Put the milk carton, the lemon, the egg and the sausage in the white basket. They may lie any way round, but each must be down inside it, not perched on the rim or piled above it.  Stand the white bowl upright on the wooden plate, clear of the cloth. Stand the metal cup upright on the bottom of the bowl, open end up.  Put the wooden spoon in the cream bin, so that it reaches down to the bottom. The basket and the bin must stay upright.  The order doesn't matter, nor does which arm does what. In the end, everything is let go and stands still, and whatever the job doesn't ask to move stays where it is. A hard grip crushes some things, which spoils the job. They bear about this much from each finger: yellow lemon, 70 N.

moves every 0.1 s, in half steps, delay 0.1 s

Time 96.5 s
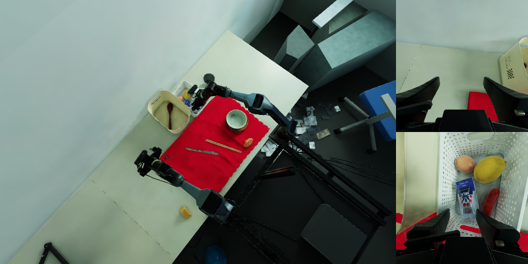C575 R500819378461592491555530577059 L432792291445575537557500582099

R536434553514496507500
R541452562515496502500
R540460563515494502500
R540468566517494501540
R540472566517494501540
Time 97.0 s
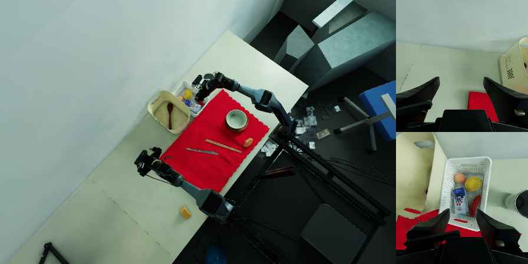C575 R506804388455589499551526582066 L432792291445575537557500582100

R541482571518494500525
R541488573519494497506
R539502578519494494500
R539512578517494493500
R538522576516494491500
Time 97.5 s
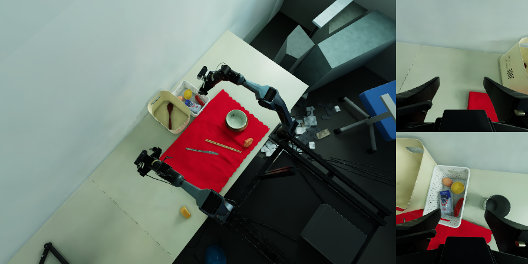C575 R512801400456589507548517586099 L432792291445575537557500582099

R535532573513494491500
R524532551509496492500
R520534544506498492500
R519534539506498492500
R519534539506496492500
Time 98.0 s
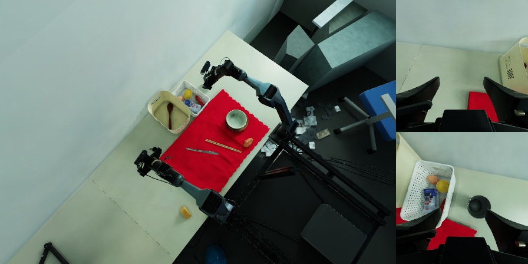C575 R519804412460591513546508589099 L432792291445575537557500582099

R518530535505498493500
R514526531503498495500
R513524526
R511522525502498496500
R511522522500498494500
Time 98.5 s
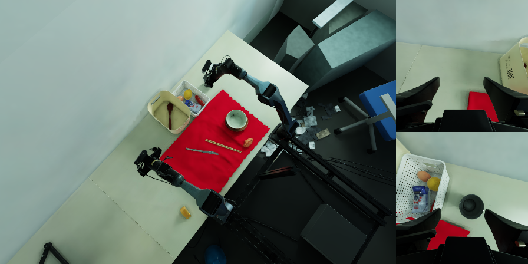C575 R521807417462591515544504589099 L432792291445575537557500582099

R511524522502498493500
R514524519502498493500
R517526517501498492500
R513522512499500493500
R511520509
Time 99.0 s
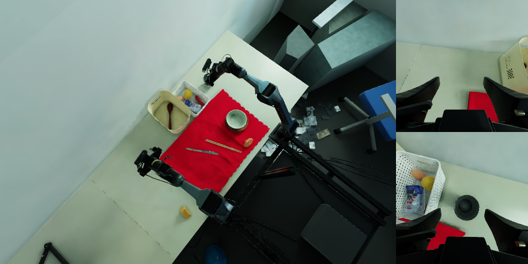C575 R522808421463592516543501590099 L432792291445575537557500582099

R510518505
R508516503
R508516503
R508516503
R508514503
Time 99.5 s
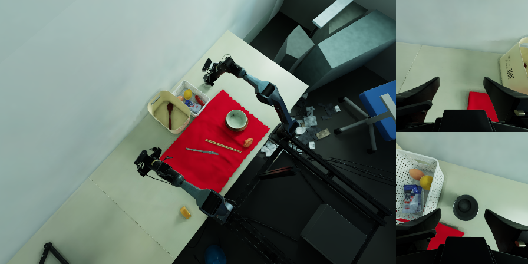C575 R523809421464592516544501590099 L432792291445575537557500582100

R507510502
R503504500
hold
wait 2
R496518501
R493534504
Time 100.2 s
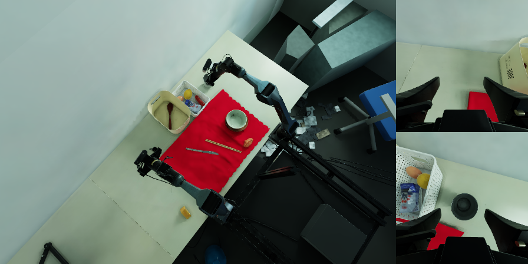C575 R524811422465593516544501590099 L432792291445575537557500582100

R488546508
R484550509
R482546510
R482540510
R484532509
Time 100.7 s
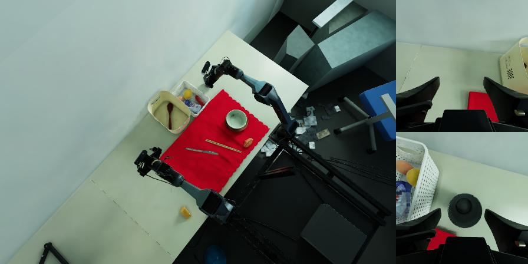C575 R523820422467593514544502590099 L432792291445575537557500582100

R485526508
R484520506
R486514505
R488506505
R488500505
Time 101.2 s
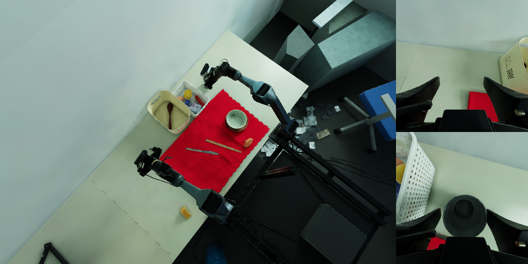C575 R522826423468594514544502590099 L432792291445575537557500582100

R490496504502498506460
R489496502501498504460
R491496502501500504460
R491498502501502504460
R493496501501502504460
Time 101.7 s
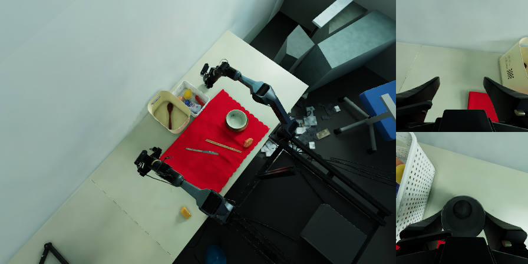C575 R521826424467593515543501590072 L432792291445575537557500582100

R494496500500500503460
R496484498
R496472498
R499450496
R502434496500500503490
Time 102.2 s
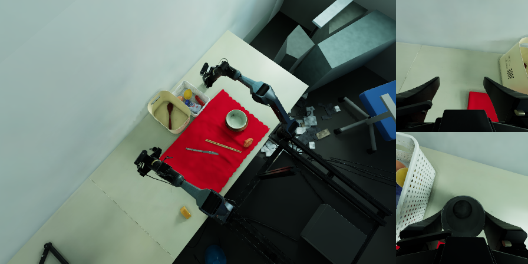C575 R520824424466593516543501590072 L432792291445575537557500582100

R503422495501500504490
R503410495504502507490
R502424496504502507490
R502446496
R502470496
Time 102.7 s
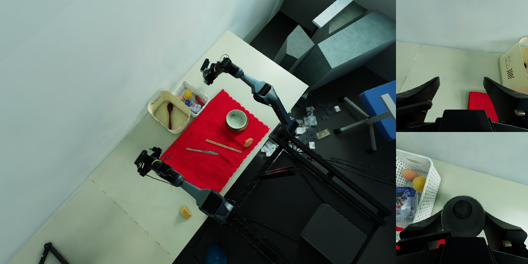C575 R520813424463591517543500590072 L432792291445575537557500582100

R502482496
R502482496
R502482496
R502482496
R499484498
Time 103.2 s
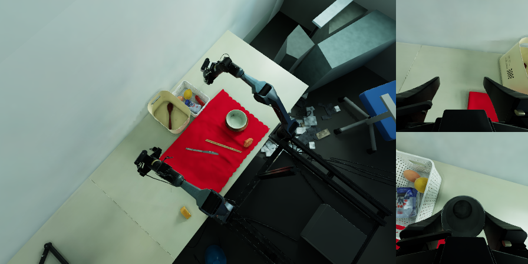C575 R521812424464592517543500590072 L432792291445575537557500582100

R499490498
hold
hold
hold
hold
